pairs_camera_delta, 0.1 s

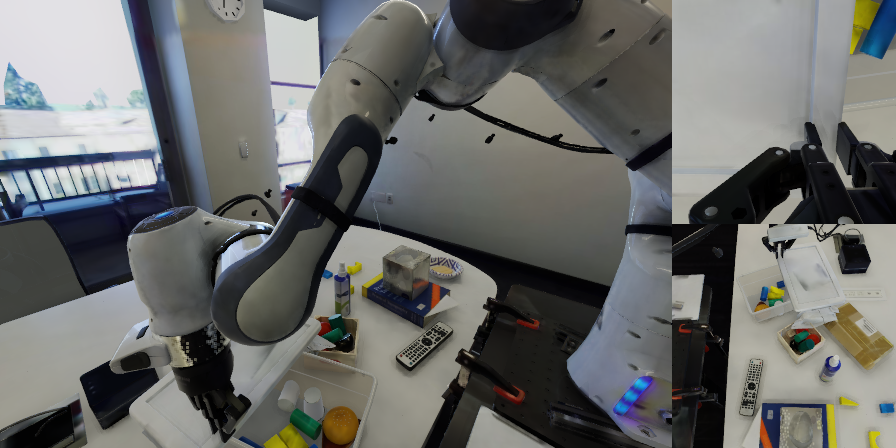R -175 315 418, 5 94 35, 87 14 -48, 19. Camera 591, -2 -93 -36

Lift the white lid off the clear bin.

position x=-2 y=+14 z=+6 rotation rx=+0.6 ry=-2.3 rz=+0.6 grip=-19
